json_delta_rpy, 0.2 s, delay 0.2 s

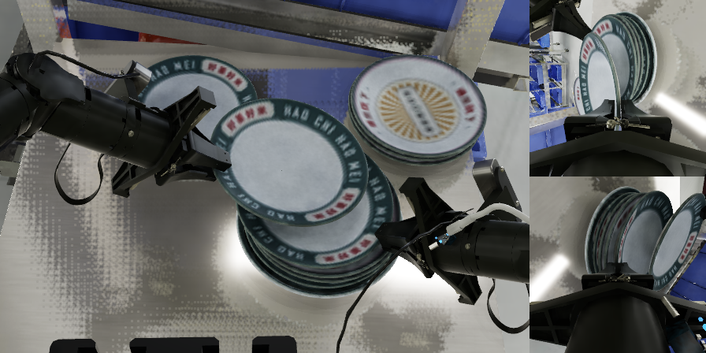R 266 -187 89, 47 59 -65, 41 51 76, 0. L 328 16 138, 12 -76 -63, -17 61 -77, 7. Camera -126 -13 762, 57 -4 -82, -1 -100 4

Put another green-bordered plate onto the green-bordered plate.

{"right": {"position": {"x": 0.0, "y": 0.1, "z": 1.5}}, "left": {"position": {"x": 21.3, "y": 17.9, "z": -1.0}, "rotation": {"roll": -0.1, "pitch": 0.1, "yaw": 3.3}, "grip": 0.00}}
